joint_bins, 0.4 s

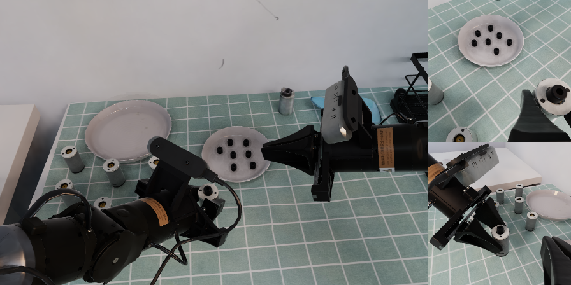R joints 17 100 -52 -82 -55 49, 339 -30 191, 27 91 -32, 96 -29 0, 0. L joints -35 88 -38 1 -8 0, 317 64 111, 62 -47 -63, -61 -79 0, 30. Camera 18 36 566, 67 3 -74, -1 -100 -5

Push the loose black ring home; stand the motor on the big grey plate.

134 135 121 128 130 129 0 122 140 116 137 128 121 37
